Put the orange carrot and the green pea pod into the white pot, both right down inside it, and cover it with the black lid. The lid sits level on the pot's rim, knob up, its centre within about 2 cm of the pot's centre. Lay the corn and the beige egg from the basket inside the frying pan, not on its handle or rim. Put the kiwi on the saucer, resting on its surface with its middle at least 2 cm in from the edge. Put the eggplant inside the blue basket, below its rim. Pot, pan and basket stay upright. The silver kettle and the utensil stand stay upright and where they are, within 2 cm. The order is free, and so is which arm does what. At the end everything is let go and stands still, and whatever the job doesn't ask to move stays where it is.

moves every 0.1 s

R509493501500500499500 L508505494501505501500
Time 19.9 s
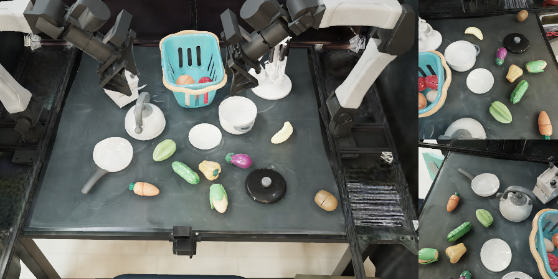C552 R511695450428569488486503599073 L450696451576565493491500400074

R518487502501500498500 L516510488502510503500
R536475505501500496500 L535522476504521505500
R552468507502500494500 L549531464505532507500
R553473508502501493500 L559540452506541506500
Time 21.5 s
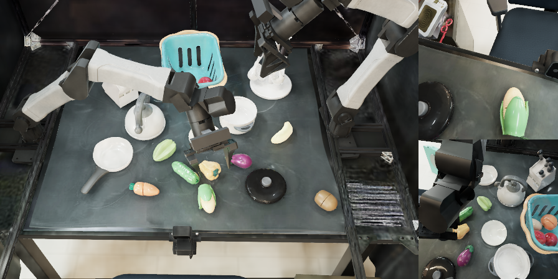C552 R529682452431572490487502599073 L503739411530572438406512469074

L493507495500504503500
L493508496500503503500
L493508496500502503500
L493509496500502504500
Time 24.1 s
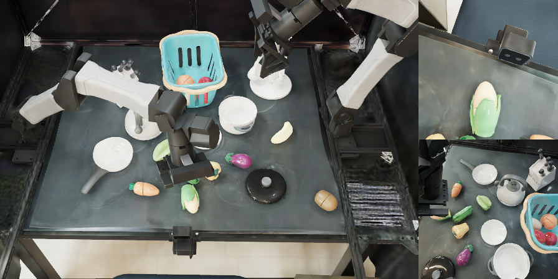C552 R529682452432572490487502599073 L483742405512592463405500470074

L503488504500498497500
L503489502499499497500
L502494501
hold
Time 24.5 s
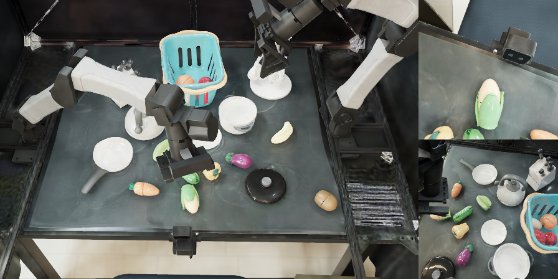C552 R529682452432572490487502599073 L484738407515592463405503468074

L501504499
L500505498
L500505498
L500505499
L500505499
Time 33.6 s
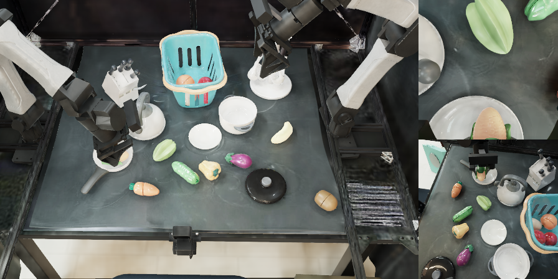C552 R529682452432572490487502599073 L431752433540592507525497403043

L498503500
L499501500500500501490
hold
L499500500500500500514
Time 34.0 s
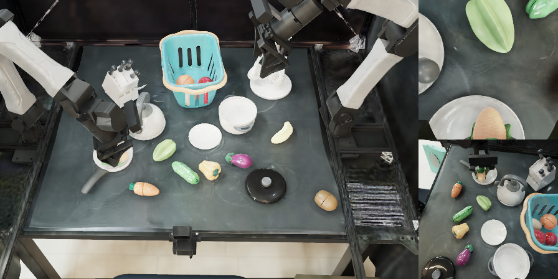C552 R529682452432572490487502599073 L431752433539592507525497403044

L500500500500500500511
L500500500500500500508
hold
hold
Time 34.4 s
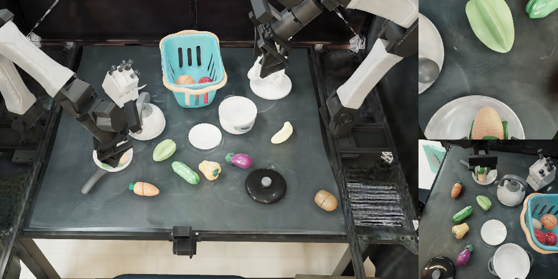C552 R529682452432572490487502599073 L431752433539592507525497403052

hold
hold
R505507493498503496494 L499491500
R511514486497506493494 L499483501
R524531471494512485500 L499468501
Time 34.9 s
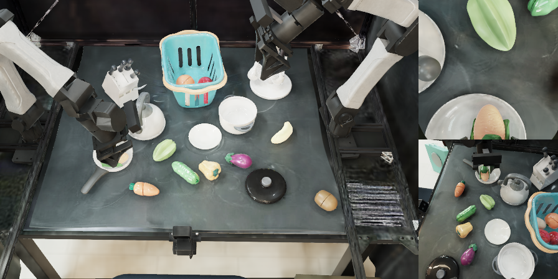C552 R529683450432573489487503599063 L430752433538592507525498403052

R536545461492519478500 L501453501
R547555455491525473500 L498432503497502496500
R552557455491530472500 L491421506496505495500
R553558457493534472500 L479413510494510492500
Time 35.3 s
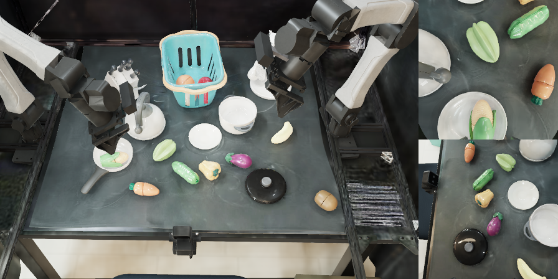C552 R543700430452587489502514599066 L432732432544590502522491403052

R552557457495537473500 L470410514494514491500
R552555454497538475500 L463411516494516489500
R551553451498539477500 L460412515494517489500
R551551448499541480500 L460420513495517489500
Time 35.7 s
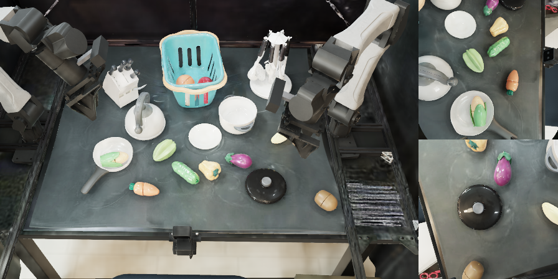C552 R561719413475597498532510594066 L425702436560579487508478403052

R551550445499542481500 L461428511496517489500
R544547450498539484500 L466449507498514492500
R536544454497536487500 L471466505500512495500
R521531469497527492500 L479486503501508500500
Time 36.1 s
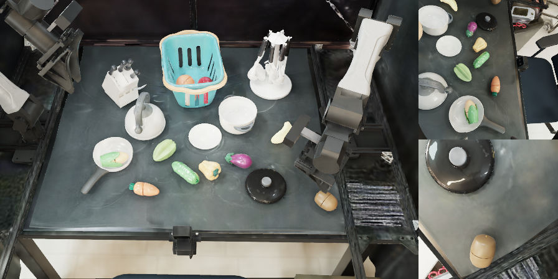C552 R576735399492599507559499581066 L418684437567570476494473404052

R509520480496519496500 L485496503502505502500
R501508488496512498500 L490499503502503502500
R499503494498507499500 L492498503
R499501497499504499500 L494497503
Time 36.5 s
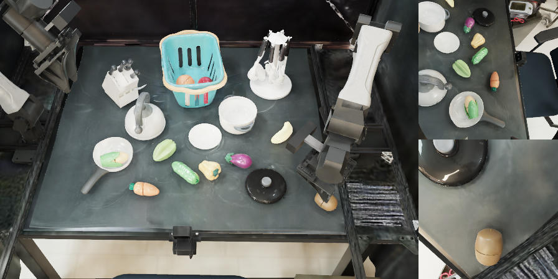C552 R577738395494600505568501574066 L417684438565572475492474404052

R500501499500503499500 L494497503
L496497503
L497498502
L498498502
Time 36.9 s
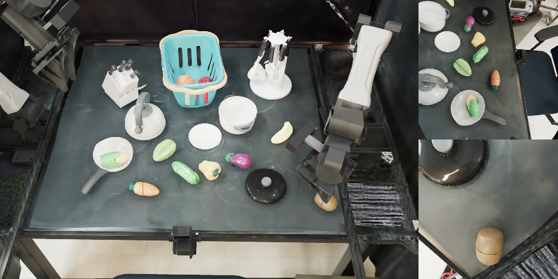C552 R577738395494600504569501573066 L416683438565572475491475404052

L499498501
hold
hold
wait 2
R500517502
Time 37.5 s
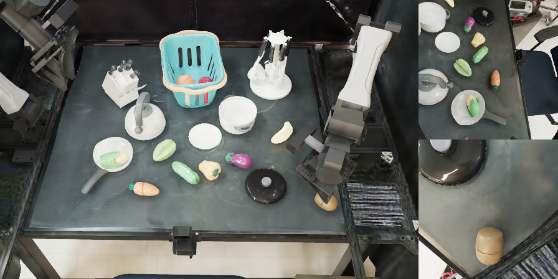C552 R577738395495600504569501572066 L415683438565572475491475404052

R500534504502500499500
R499543504
R497540500
R495528493496500502500
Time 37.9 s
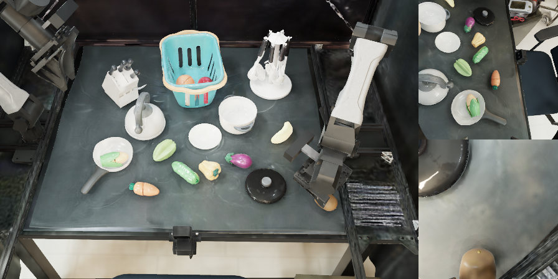C552 R578751399498599511570494571066 L415683438565572475491475404052

R494519490494499503500
R495512490495499502500
R496509492496499502500
R497505494497499501500
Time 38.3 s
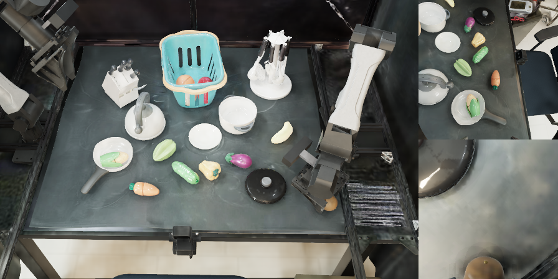C552 R577756397496600508570497571066 L415683438565572475491475404052

R498503496
R498501497
R499501498
hold
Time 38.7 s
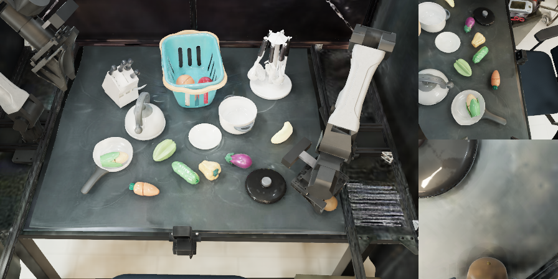C552 R577756397496600507570498571066 L415683438565572475491475404052

R499500499499499501467
R500500500499499501467
R500500500500499500479
R500500501500499500493
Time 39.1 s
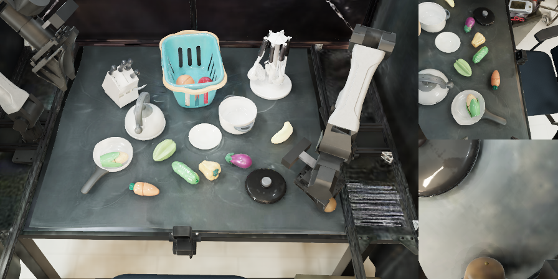C552 R577756396496600506570499571041 L415683438565572475491475404052

R500500501500499500493
R500500501500499500493
R500492501
R500483501
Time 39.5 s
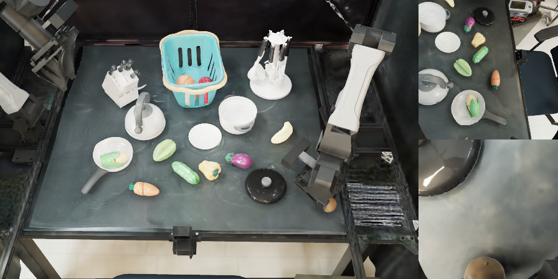C552 R577756396496600506570498572041 L415683438565572475491475404052

R500470501
R499456500
R489448502498498501490
R481447509499497500490
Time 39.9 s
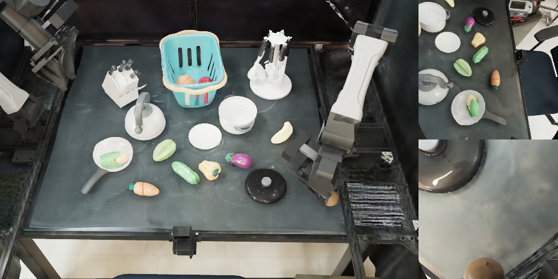C552 R575746396496600505569499572040 L415683438565572475491475404052

R463460527502492498490
R450471540504487497504
R440481549504482497500
R436486550503477497500
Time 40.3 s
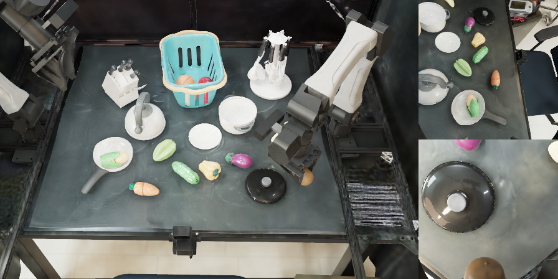C552 R557738408498600506567497574040 L415683438565572475491475404052

R433491549503473498500
R431493548502471499500
R431494548502471500500
R431494549501471501500
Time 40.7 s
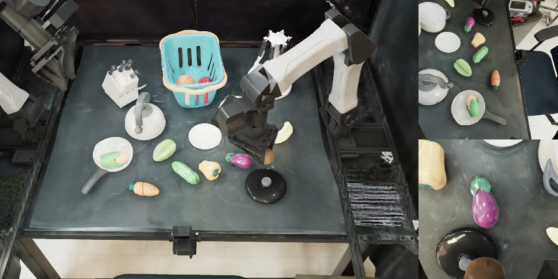C552 R533737424499600506551495586040 L415683438565572475491475404052

R432496551501471501500
R433498552500472502500
R439500550500474502500
R444502547499475501500
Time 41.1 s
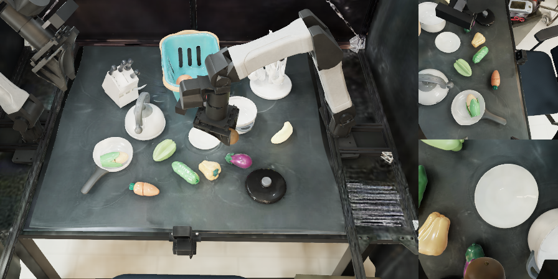C552 R511738441496600505533497594040 L415683438565572475491475404052

R454505540498477501500
R461507535497480500500
R475515524498484499500
R481521515498487500500
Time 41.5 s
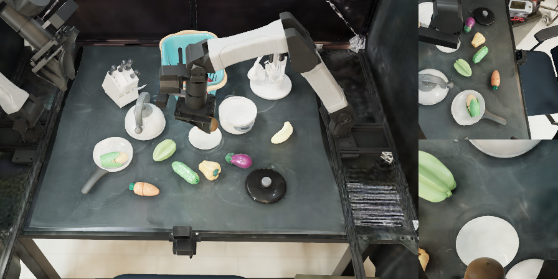C552 R499742454495600503518498598040 L415683438565572475491475404052

R490525505498491500500
R493527500498494501500
R495526499499497500500
R495524499
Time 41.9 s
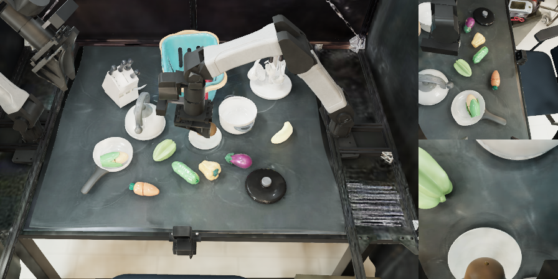C552 R498750455496600501512499599040 L415683438565572475491475404052

R494518499
R495513499
R496507499
R497505499
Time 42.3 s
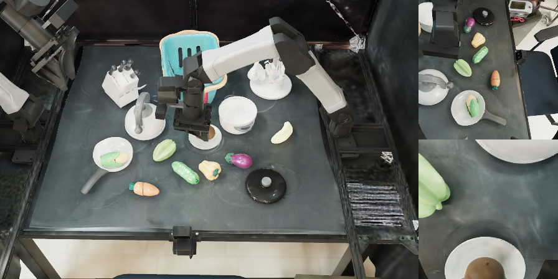C552 R497753455495600501512500599040 L415683438565572475491475404052

R499504499
R500504499
R500504499
R500503499
R500503499
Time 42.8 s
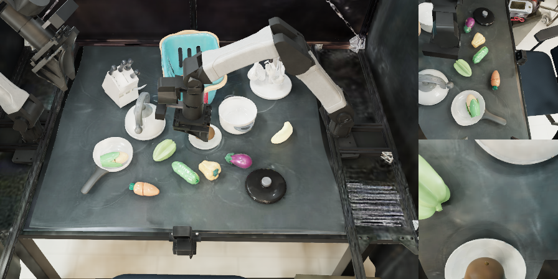C552 R497753455495600501512500599040 L415683438565572475491475404052

R500503500
hold
hold
hold
hold
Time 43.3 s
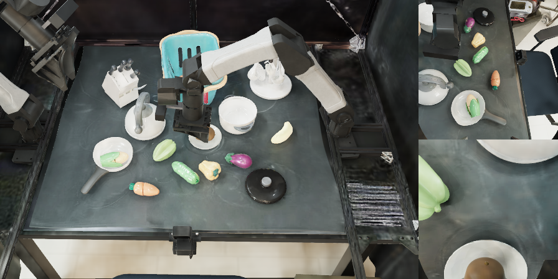C552 R497754454495600501511500599040 L415683438565572475491475404052

R499499500500500501518
R499499500500500501518
R500499500500500501512
hold
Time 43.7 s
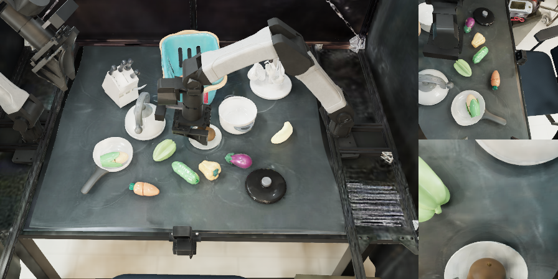C552 R497754454495600501511500599058 L415683438565572475491475404052

hold
R500498500
R499497500
R499497500
R499497500
R499497500
R499497500
R499497500
R499497500
R499497500
R499497500
R499497500
R499498500
R500498500
R500498500
R500498500
R500498500
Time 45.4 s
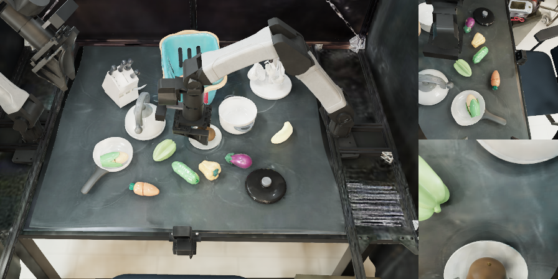C552 R497754454495600501511500599057 L415683438565572475491475404052

hold
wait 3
R500493500
R500484500
R500472500
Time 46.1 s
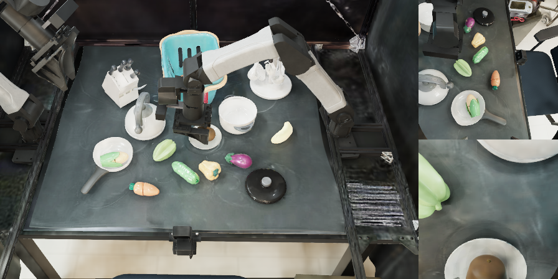C552 R497753454495600501511500599057 L415683438565572475491475404052

R499461499
R500452499
R503449499
R505452493500503499500
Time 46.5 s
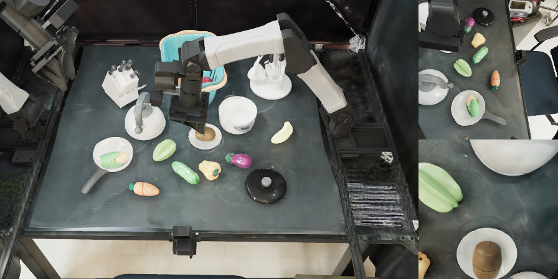C552 R494739454491600501511501599057 L415683438565572475491475404052

R506457486500505499500
R499473464501515501500
R490486443501523504500
R481503423501531508509
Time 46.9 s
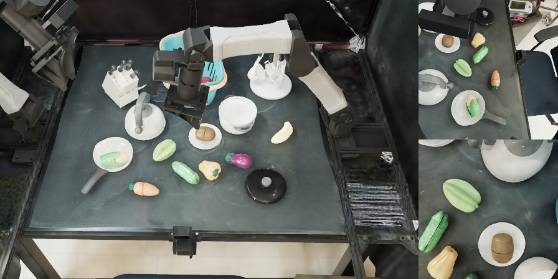C552 R491726444482598501523503597059 L415683438565572475491475404052

R474518416501537509509
R476532436501535505506
R476537459502531504500
R483533484502523501500
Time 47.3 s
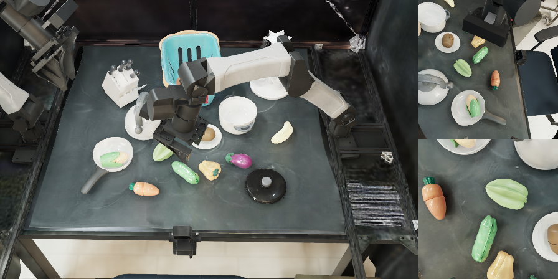C552 R487731421477597506545505589067 L415683438565572475491475404052

R485527499502516501500
R488519501502510502500
R490516501501506501500
R494516501502505500500
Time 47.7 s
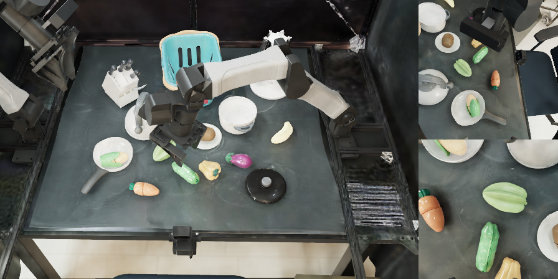C552 R484733421475596509553506585067 L415683438565572475491475404052

R496515501502504499500
R497515502502503498500
R498514501502502498500
R498514501501502498500
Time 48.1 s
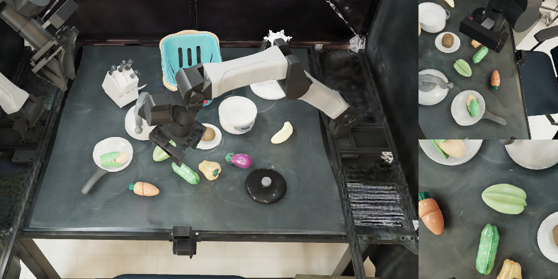C552 R484734421475596510554506584067 L415683438565572475491475404052

R499512501
R499509500
R500504501
hold
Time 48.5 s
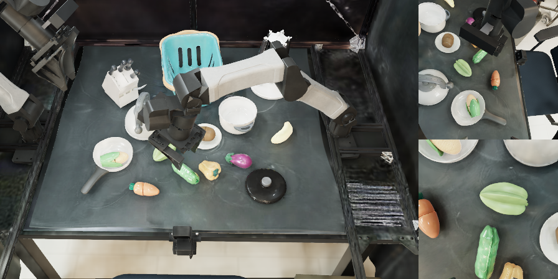C552 R484737421476597511555504583067 L415683438565572475491475404052

hold
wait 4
R500503500
R499507500
R497521502
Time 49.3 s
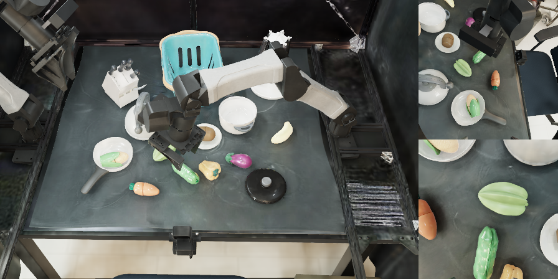C552 R484740422477597511556503583067 L415683438565572475491475404052

R494532503499500500500
R492536502
R488531500498500502500
R487524497497499503500
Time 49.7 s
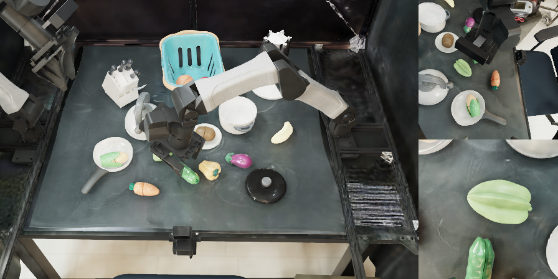C552 R483750424479597512557502582067 L415683438565572475491475404052

R489522496498498503500
R494517496
R495512497
R496507497
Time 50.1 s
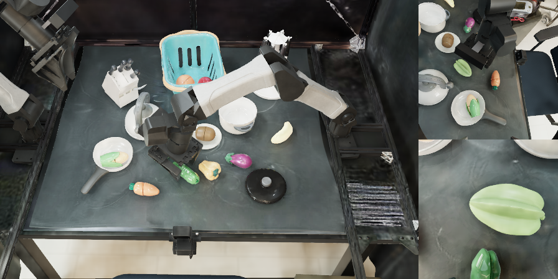C552 R481755423477597512557504582067 L415683438565572475491475404052

R498505497
R500505498
R501505498
R502504499
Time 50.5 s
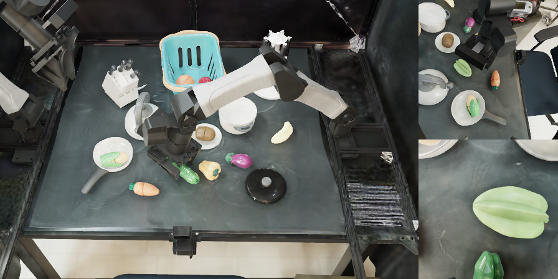C552 R480755423476596511557505582067 L415683438565572475491475404052

R502504499
R502504499
R502503499
R501502499
